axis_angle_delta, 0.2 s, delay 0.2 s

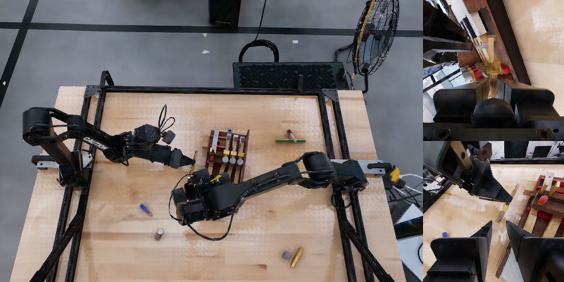R -20 59 86, 66 38 -65, 39 -91 -13, 23. L 45 71 80, -6 -92 -40, 46 33 -83, 8. Camera -321 20 1040, 42 -1 -91, 1 -100 2

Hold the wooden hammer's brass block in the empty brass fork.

right position: 1.0 0.5 -1.0; rotation: 0.36 -0.36 0.86 0.4; gripper: 2.3
left gripper: 0.0
